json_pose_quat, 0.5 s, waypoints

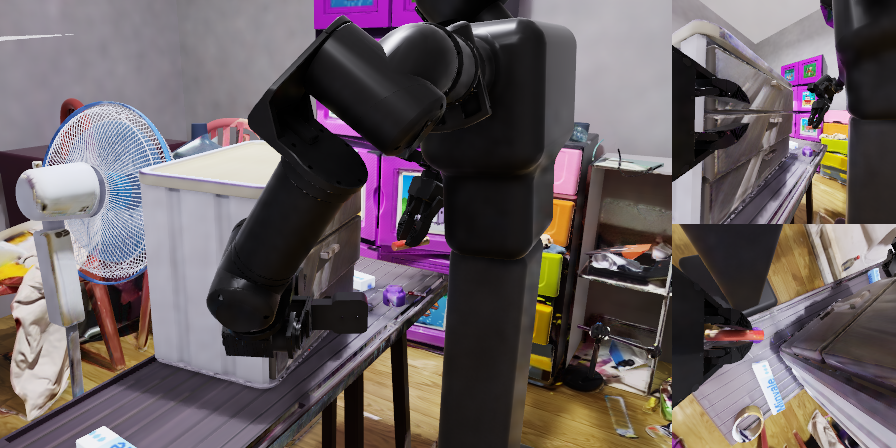R 195 -91 147, 22 41 -89, 89 -46 1, 21. L 210 311 213, 43 -90 -1, -1 1 -100, 34. Camera -286 998 540, 50 -82 -29, -85 -52 0
{"right": {"position": [0.195, -0.091, 0.147], "rotation": [0.121, -0.829, -0.505, -0.207], "gripper": 0.021}, "left": {"position": [0.210, 0.311, 0.213], "rotation": [0.154, -0.158, 0.692, -0.687], "gripper": 0.034}}

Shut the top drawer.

{"right": {"rotation": [0.121, -0.829, -0.504, -0.207], "gripper": 0.000}, "left": {"position": [0.213, 0.310, 0.214], "rotation": [0.156, -0.157, 0.691, -0.688]}}
